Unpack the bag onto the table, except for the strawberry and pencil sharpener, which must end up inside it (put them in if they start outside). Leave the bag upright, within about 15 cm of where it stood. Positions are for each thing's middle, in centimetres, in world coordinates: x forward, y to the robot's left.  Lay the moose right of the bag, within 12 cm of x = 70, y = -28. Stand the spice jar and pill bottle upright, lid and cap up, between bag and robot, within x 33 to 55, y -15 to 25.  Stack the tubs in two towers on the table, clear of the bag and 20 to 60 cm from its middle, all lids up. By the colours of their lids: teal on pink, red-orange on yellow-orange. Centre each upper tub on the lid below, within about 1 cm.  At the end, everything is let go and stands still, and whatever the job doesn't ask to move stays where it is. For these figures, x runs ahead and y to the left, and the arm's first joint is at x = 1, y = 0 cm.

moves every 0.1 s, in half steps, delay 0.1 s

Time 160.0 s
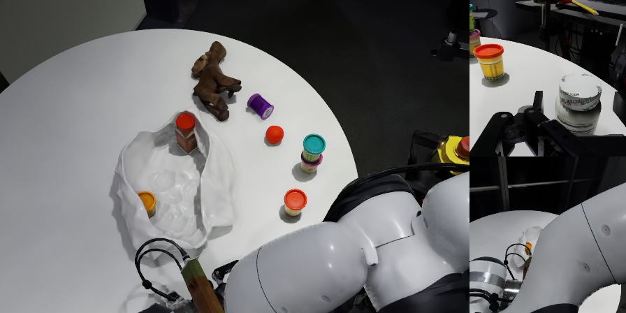C561 R520726307584527547549501413071e551640296

R474430558483488512500
R467446577481482513500
R465458587478480514500
R463468591476478513494
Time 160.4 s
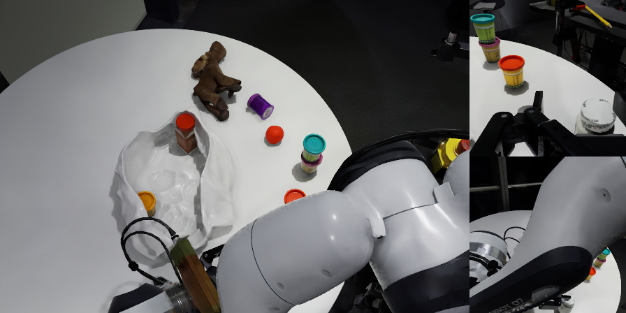C561 R514715314579535550553501415071e550623299

R462474590476478513494
R460476589476476515495
R459478587476476515500
R457478586476476515500
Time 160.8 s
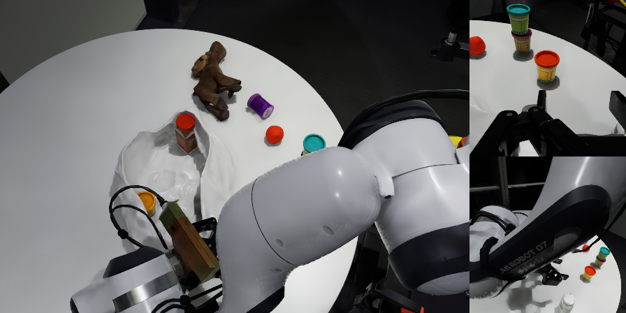C561 R506712327572546552560498420064e550611305

R457478586476476515500
R454480587476476515495
R454482587476476515495
R452484586476476515500
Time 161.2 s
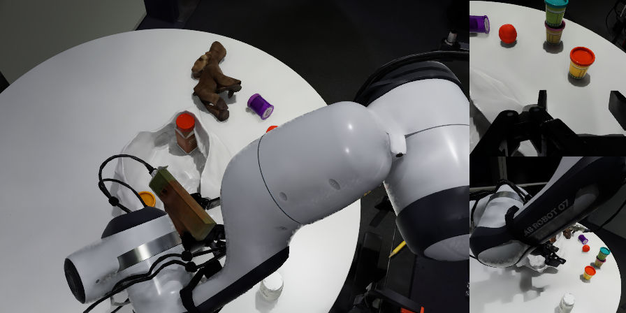C561 R498709339562557553567495426061e552603311

R470488561482480511500
R468488560482480511500
R465490563482478511500
R456488572480476515500
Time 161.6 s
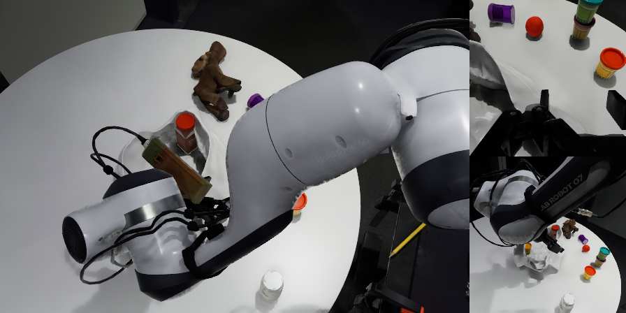C561 R492708350554566552573494432059e554597317

R452488582477476516500
R450486587477476516500
R450486587477476516500
R467490560483480512500
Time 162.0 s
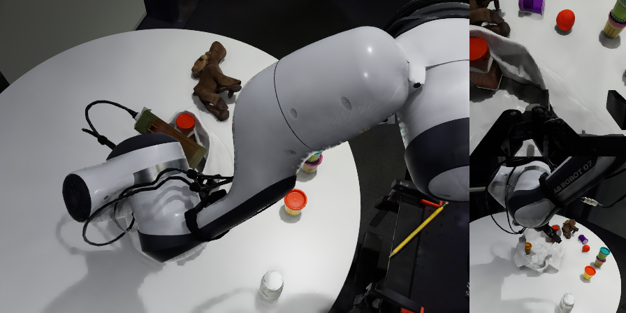C561 R484706361544575550579495439059e555593322

R466492557483480512500
R463494558483478514500
R454494569480476515500
R453496575480476515500
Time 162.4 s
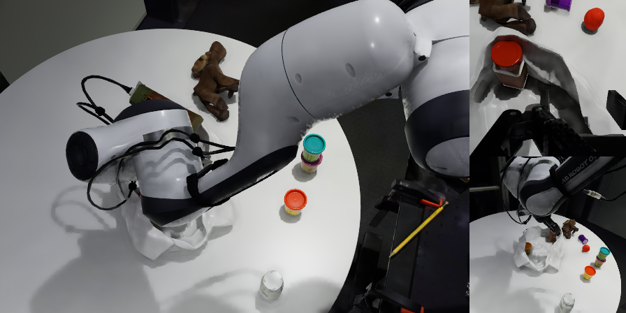C561 R478705371535581547584496445059e557591328

R456498572480478515500
R459498561483480514500
R463500547486482511500
R467498535487484509500
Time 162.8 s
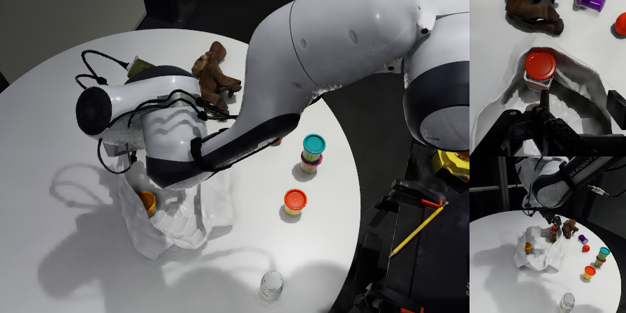C561 R473705382526587543588498452059e559591334

R469502525490486508500
R471504520490488507500
R475506517490488507500
R477510518490490507500
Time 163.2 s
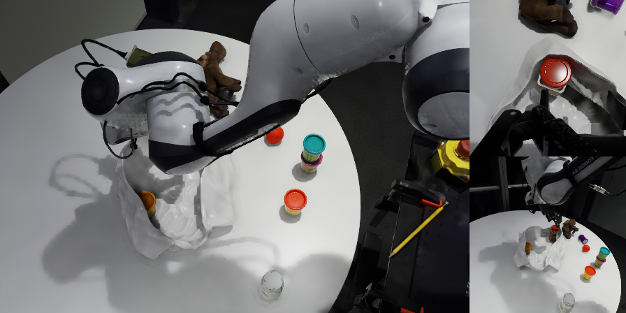C561 R471705386521589541590499456059e560591337

R477512518490490507500
R477514518490490507500
R478514514491492505500
R481514509492492503500
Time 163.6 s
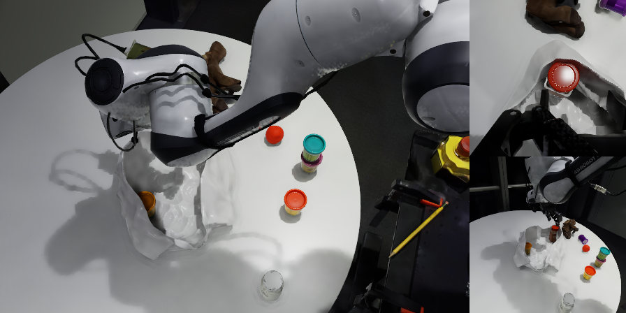C561 R470705389519590540591500458059e560591339

R480512504494494504500
R479512502494494504500
R480510500494494504500
R482510501494496504500
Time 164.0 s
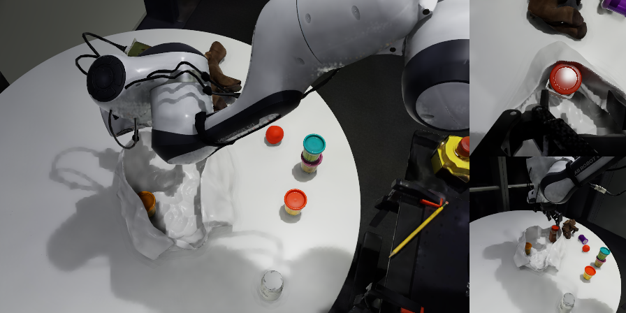C561 R469706390518590540591500459059e560591339

R484510502495496502500
R489508504
R494504504
hold
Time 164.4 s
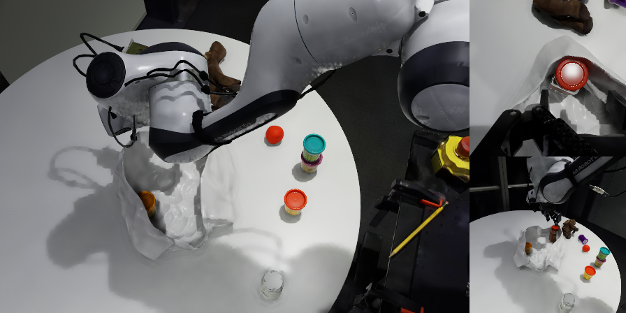C561 R467707390516591537592500461059e560592340

hold
hold
hold
hold
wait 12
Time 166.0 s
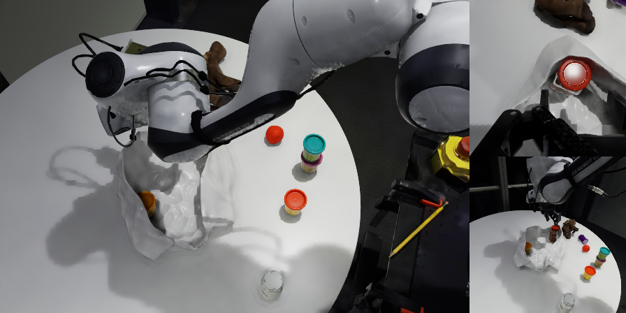C561 R467707390516591538592500461059e560593340

R504504502
R505510504
R504514506
R504520506
R504526506
R503530508
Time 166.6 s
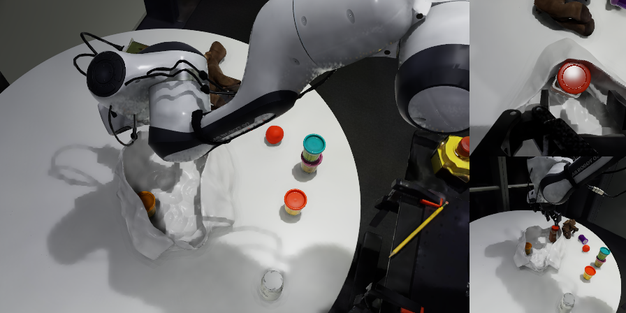C561 R467707391516591538592500461059e560593340

R501530507
R498530510
R496530509
R495530511
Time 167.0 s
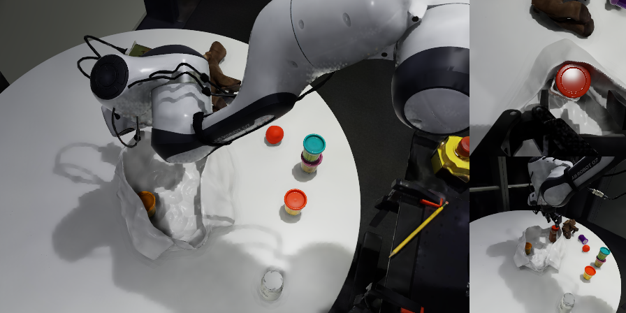C561 R468710392517591538592499461059e559594340

R494530513
R492530514
R492530514
R489530515
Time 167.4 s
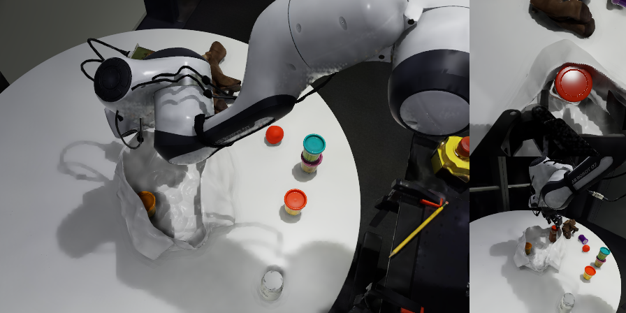C561 R469713393517591538592499461059e559596341

R487526514
R490526513
R492526514
R494528513
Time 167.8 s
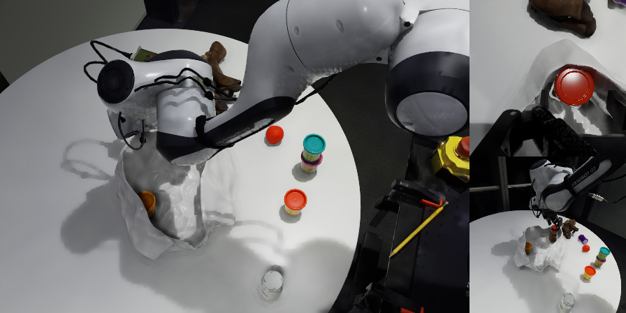C561 R470715393517591538592499461059e558597341

R496528514
R496528514
R495524511
R494520508
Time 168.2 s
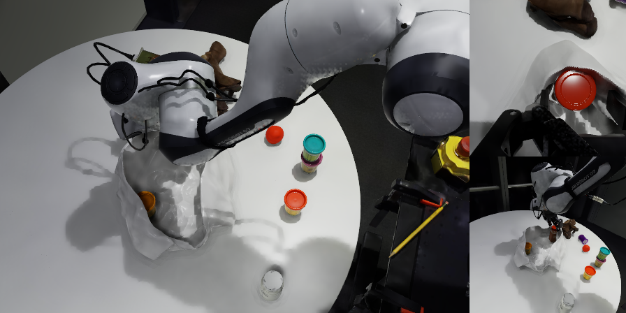C561 R470717394517591537592499461059e558598342

R494516508
R494514508
R494514508
R494514508
R494512508
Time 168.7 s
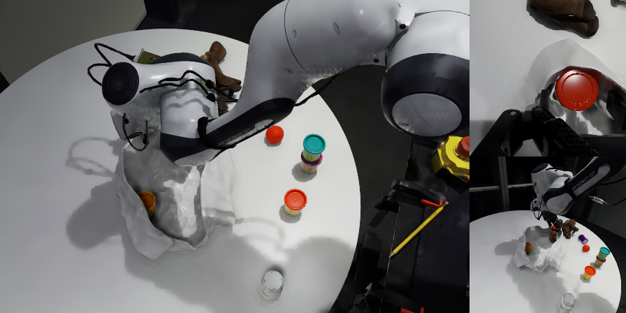C561 R470718394517591537592499461059e558598342

R495508506
R496504505
R495500502
R495498498
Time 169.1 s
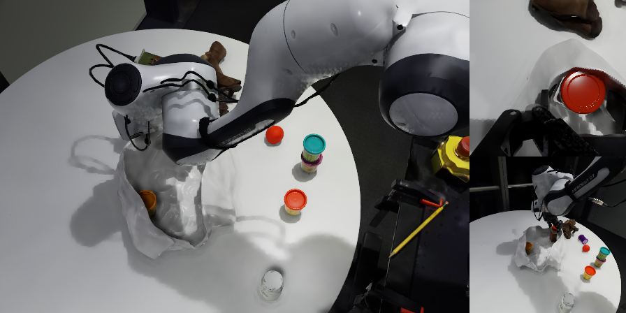C561 R470720396516591538592499461059e558599343

R495498496
R497498497
hold
hold
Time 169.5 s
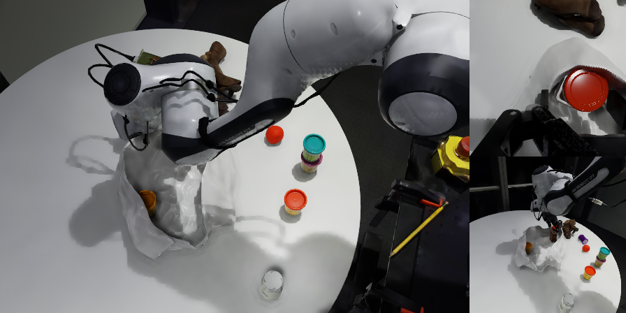C561 R469720395516591537592500461059e558600343

hold
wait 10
R500498500500500500460
R500498500500500500460
R500498500500500500460
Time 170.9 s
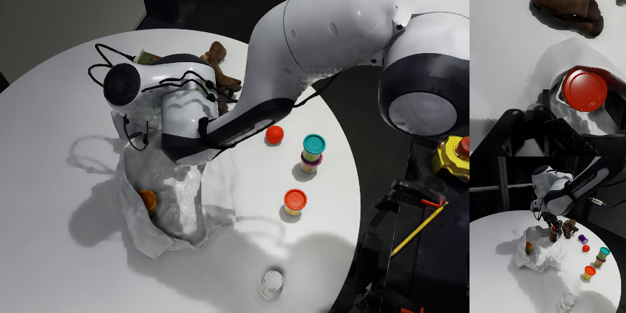C561 R470720395516591537592500461052e558600343

R500500500500500500460
R500500500500500500460
R500500500500500500460
R500500500500500500460
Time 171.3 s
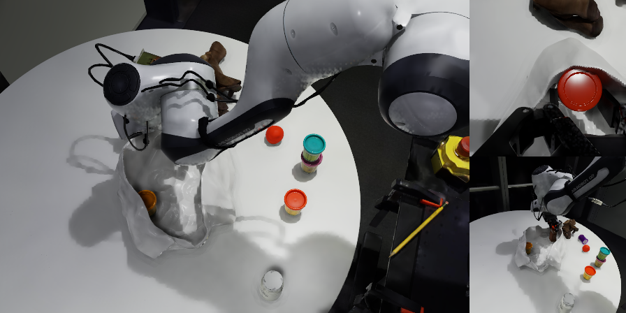C561 R470719395516591537592500461043e558600343

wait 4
R486494483
R474488466
R460476451
R453466444
R461448454
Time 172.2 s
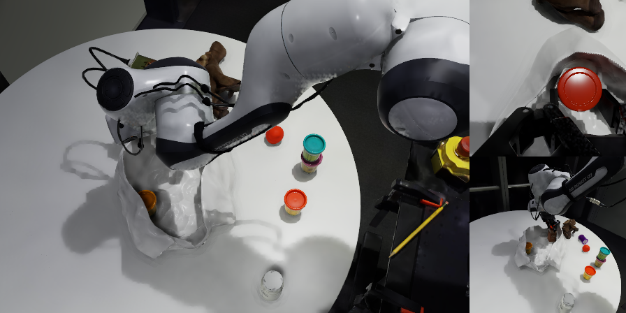C561 R467718391516591538592500461043e557600341

R472436465
R485424476
R496412480497506501490
R514392465497510501490
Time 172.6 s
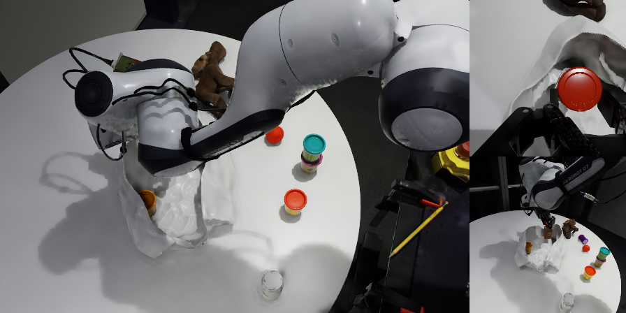C561 R461711387516591539592501461043e557599338

R531374446496514500490
R553392427496514498490
R571416416496514498490
R586440411496514498490
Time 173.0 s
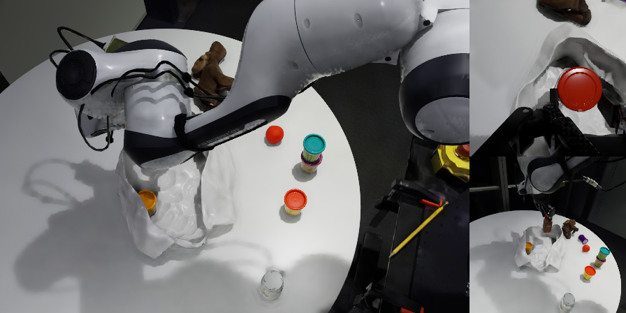C561 R462696381517591538590502456043e559591336

R580462429496510498490
R588476432496510498490
R590482431496510498490
R594486422498512499490
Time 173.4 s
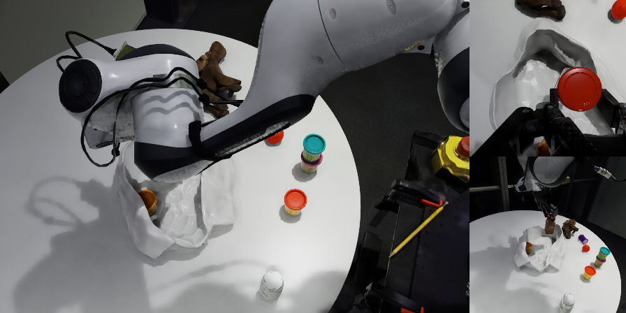C561 R469691372520591537588501452043e564581332

R579486432497510501490
R578492430497510503490
R580498429496510505490
R585502424496510505490
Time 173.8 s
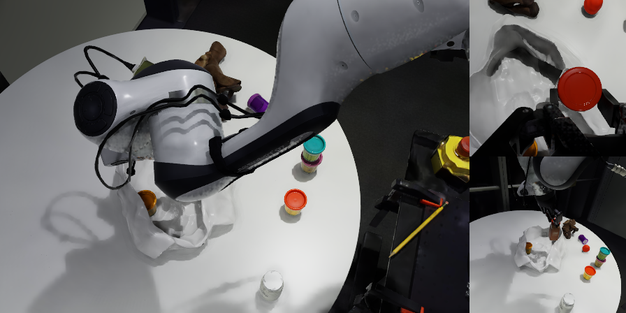C561 R479692362523590536585499447043e568575329

R574500437496508505490
R575504435496508505490
R576508433496510505490
R583514428496512505490
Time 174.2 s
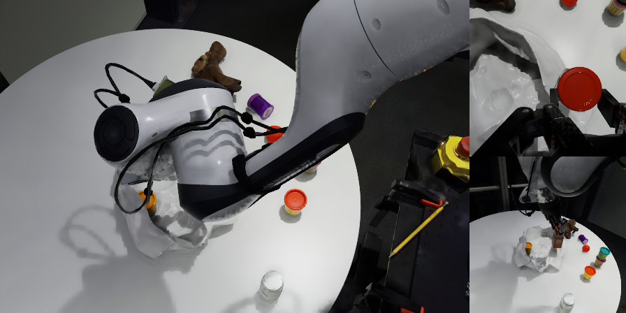C561 R487694354525590535583499444043e571571327

R572508438498510505490
R573512436498510505490
R573516436498510505490
R577524432496510505490
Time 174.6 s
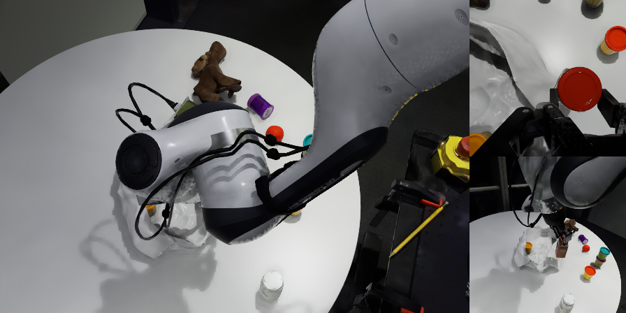C561 R495698345526590534580500440043e574568324

R567518443496508505490
R567526444496510505490
R564534445496512505490
R565542444496512505490
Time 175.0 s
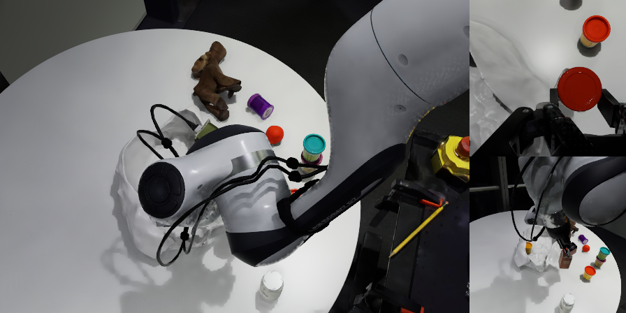C561 R503703338527590533577500436043e575566323

R556532453497510503490
R542536464497508503490
R528538477497506503490
R518542484496504505490
